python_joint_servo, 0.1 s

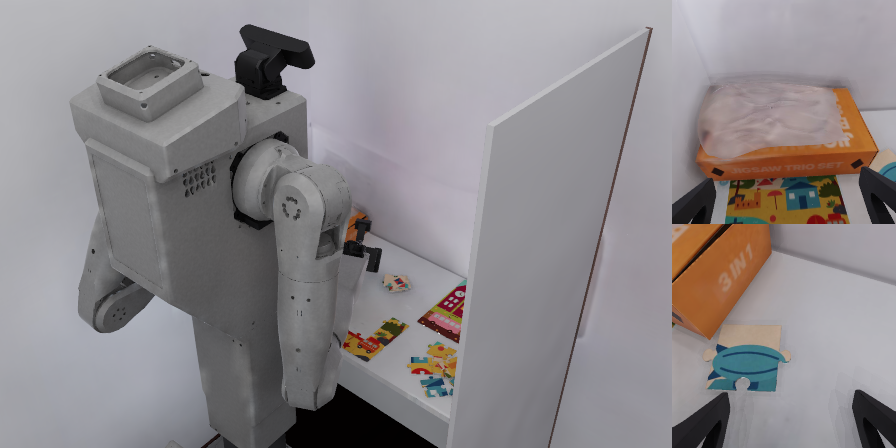R joints 10 -4 27 103 -3 -39 -1, 493 41 35, 70 37 -61, 43 -90 -6, 74. L joints -32 4 3 -127 3 26 0, 441 246 153, 93 0 -35, -1 -100 -2, 89. Camera -856 -979 1307, 64 52 -56, 64 -77 0
right.servo_j([0.179, -0.076, 0.464, 1.796, -0.051, -0.688, -0.024])
right.gripper.move(0.074)
left.servo_j([-0.558, 0.072, 0.050, -2.211, 0.059, 0.446, 0.003])
left.gripper.move(0.089)

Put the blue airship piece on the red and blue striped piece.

right.servo_j([0.161, -0.071, 0.490, 1.780, -0.075, -0.692, -0.058])
left.servo_j([-0.561, 0.071, 0.050, -2.206, 0.059, 0.438, 0.003])
